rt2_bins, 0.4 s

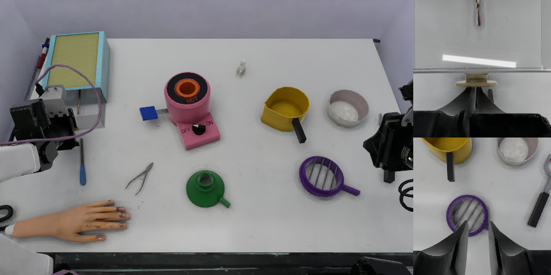R 249 -317 221, 82 8 -57, 10 -100 0, 21. L 389 376 27, 77 8 -63, 11 -99 0, 0. Camera -35 16 727, 51 -1 -86, -1 -100 1

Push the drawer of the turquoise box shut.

0 128 128 128 128 128 128 195 155 131 128 128 129 128 255
